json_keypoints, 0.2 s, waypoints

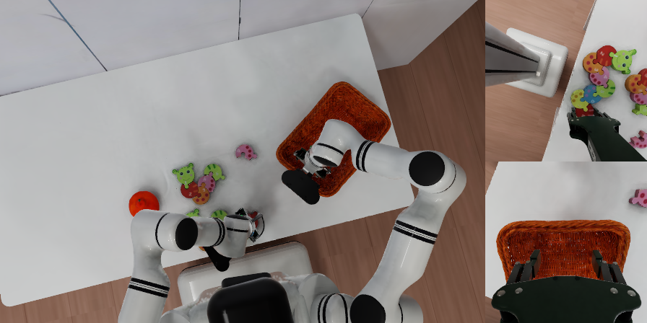R 317 -232 136, 1 -1 -100, 81 58 0, 62. L 207 -49 18, 4 -12 -99, 95 31 0, 55. Camera 198 -24 1417, 13 -3 -99, -22 -97 0
{"right": {"points": [315.7, -231.7, 255.9, 283.7, -256.4, 135.7, 350.1, -208.5, 136.1]}, "left": {"points": [201.5, -33.9, 137.1, 242.4, -37.1, 18.3, 171.2, -60.4, 18.0]}}

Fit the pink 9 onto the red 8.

{"right": {"points": [329.5, -202.4, 253.7, 304.6, -232.5, 132.8, 361.3, -171.7, 134.6]}, "left": {"points": [203.2, -33.6, 145.9, 244.1, -36.4, 27.2, 173.7, -60.2, 26.8]}}
